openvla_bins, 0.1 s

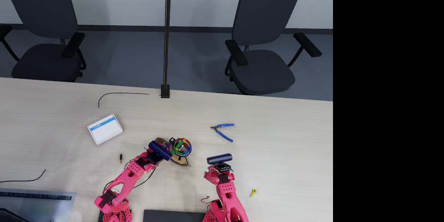R 161 241 795, -11 12 99, 57 -81 16, 15. L -13 142 801, 47 -20 86, 74 62 -27, 15. Camera 878, 3 -56 -82

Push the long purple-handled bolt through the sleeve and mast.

128 128 128 128 128 128 33 124 129 123 128 128 128 31
